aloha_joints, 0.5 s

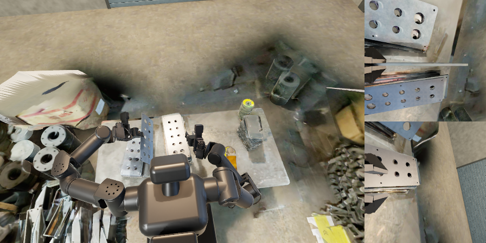R joints 2 -31 14 -137 -73 45 -53, 430 -130 191, 81 19 -55, 8 -97 -22, 33. L joints -72 66 -77 -106 143 40 43, 453 185 191, 29 -41 -86, -2 -90 43, 4. Camera -185 -43 1363, 52 -3 -85, -10 -99 -2
[-1.251, 1.154, -1.351, -1.855, 2.493, 0.694, 0.752, 0.04, 0.034, -0.536, 0.245, -2.394, -1.266, 0.792, -0.918, 0.31]

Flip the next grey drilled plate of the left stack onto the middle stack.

[-1.262, 0.724, -1.323, -1.908, 2.538, 0.275, 1.326, 0.00, -0.174, -0.348, 0.592, -2.421, -1.102, 1.027, -1.318, 0.32]
